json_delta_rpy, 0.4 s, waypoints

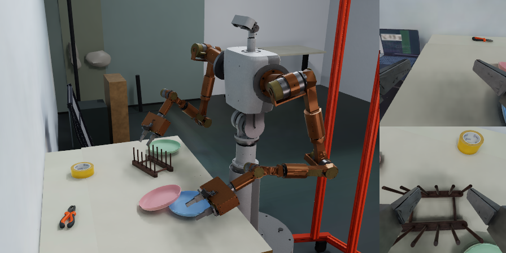R 431 -217 144, 63 21 -75, 32 -95 0, 62. L 419 471 136, 93 2 -38, 2 -100 0, 84. Camera 854 1612 906, -32 -88 -34, -94 35 0

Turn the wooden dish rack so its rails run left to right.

{"right": {"position": {"x": 3.2, "y": 30.0, "z": -3.2}, "rotation": {"roll": -0.9, "pitch": 3.0, "yaw": 2.2}}, "left": {"position": {"x": -0.1, "y": 2.1, "z": 1.8}, "rotation": {"roll": 0.0, "pitch": -0.2, "yaw": 0.0}}}
